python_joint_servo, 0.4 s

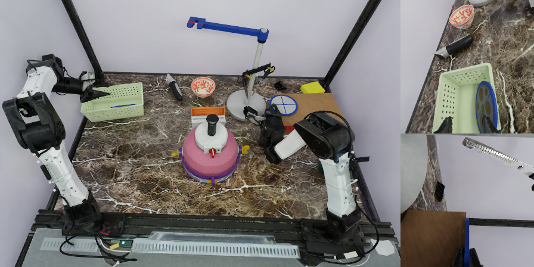R joints 36 128 50 77 49 -90, 469 -248 96, 96 -28 -2, 2 1 100, 4. L joints 21 119 104 -63 56 104, 457 421 182, 40 -74 -54, -90 -20 -40, 29. Camera -198 36 863, 56 2 -83, 4 -100 0
right.servo_j([0.632, 2.242, 0.878, 1.350, 0.856, -1.574])
right.gripper.move(0.004)
left.servo_j([0.365, 2.070, 1.812, -1.100, 0.981, 1.815])
left.gripper.move(0.029)

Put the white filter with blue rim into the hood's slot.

right.servo_j([0.657, 2.127, 0.900, 1.204, 0.881, -1.574])
right.gripper.move(0.000)
left.gripper.move(0.030)
